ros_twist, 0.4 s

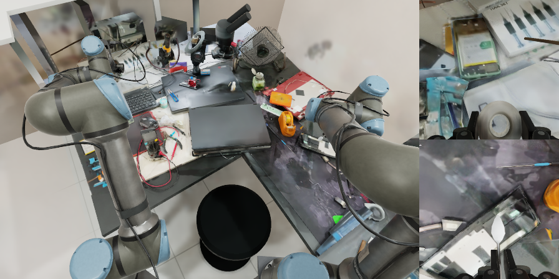R 547 -489 111, 12 9 -99, 82 56 15, 9. L 846 482 101, 50 11 -86, 22 -98 0, 46. Camera -98 -27 965, 56 2 -83, 6 -100 2

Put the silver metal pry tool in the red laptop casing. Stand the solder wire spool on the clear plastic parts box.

right_twist: {linear: {x: 0.228, y: 0.026, z: 0.000}, angular: {x: 0.06, y: -0.06, z: 0.11}}
right_gripper: {position: 0.000}
left_twist: {linear: {x: 0.032, y: 0.017, z: -0.080}, angular: {x: 0.00, y: 0.00, z: 0.06}}
left_gripper: {position: 0.006}
